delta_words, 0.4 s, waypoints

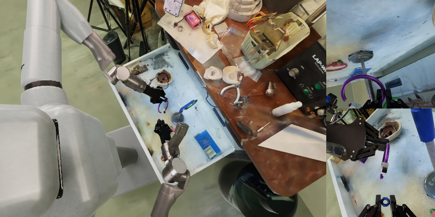R -12 822 142, -23 51 83, 84 53 -9, 14. L 10 807 253, 74 64 -21, 45 -24 86, 6. Camera 924, 0 97 25, 100 0 0

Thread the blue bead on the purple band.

R right 3 up 15 away 13 cw 8 tipleft 6 close 14 L right 0 tipaway 0 close 6
